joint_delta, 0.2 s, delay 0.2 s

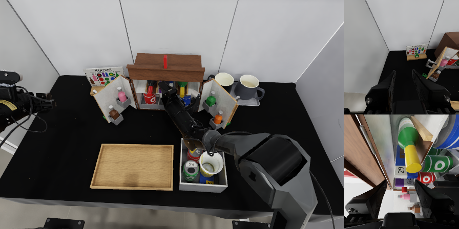R joints 35 117 -59 6 -51 84, 458 -9 154, 87 49 -1, 0 -3 -100, 69. L joints 0 62 -53 14 28 -9, 348 343 252, 82 14 -56, 9 -99 -13, 41. Camera 21 -49 638, 57 1 -82, 2 -100 0

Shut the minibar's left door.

R491399550457613441501 L545556507673292402495
